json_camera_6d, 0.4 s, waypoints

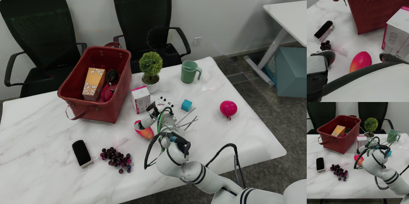R -43 72 759, -76 28 59, 35 -59 73, 95, tips 8 30 157, 5 150 168, -5 87 92, -23 87 84, -42 90 82. Camera 764, -1 -59 -81
{"arm": {"position": [-0.043, 0.072, 0.759], "rotation": [-0.549, -0.760, -0.348, 0.355, -0.589, 0.726], "gripper": 0.095, "thumb": [0.008, 0.030, 0.157], "index": [0.005, 0.150, 0.168], "middle": [-0.005, 0.087, 0.092], "ring": [-0.023, 0.087, 0.084], "little": [-0.042, 0.090, 0.082]}}

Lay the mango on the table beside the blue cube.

{"arm": {"position": [-0.047, 0.080, 0.762], "rotation": [-0.570, -0.757, -0.320, 0.388, -0.592, 0.707], "gripper": 0.095, "thumb": [0.008, 0.030, 0.157], "index": [0.005, 0.150, 0.168], "middle": [-0.005, 0.087, 0.092], "ring": [-0.023, 0.087, 0.084], "little": [-0.042, 0.090, 0.082]}}
